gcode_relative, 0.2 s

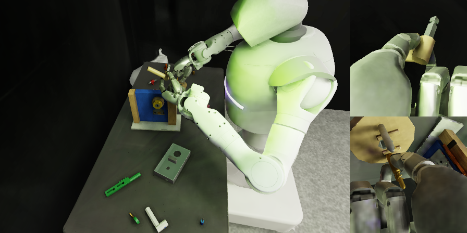R 403 -252 106, 16 32 -93, -92 40 -2, 6, tips -45 -84 193, -43 -96 192, -29 -73 101, -9 -76 96, 11 -84 87. L 440 -6 329, 22 -87 44, 42 -32 -85, 19, tips -43 83 193, -44 111 194, -23 80 98, -2 81 92, 15 86 84. Camera 364 727 826, 4 -70 -72, -100 -5 0

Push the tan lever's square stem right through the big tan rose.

T1 G91 G1 X1.5 Y4.5 Z9.8 A2.7 B-0.2 C0.0 S0.0
T2 G91 G1 X0.0 Y0.0 Z0.0 A-0.2 B0.0 C0.0 S0.0
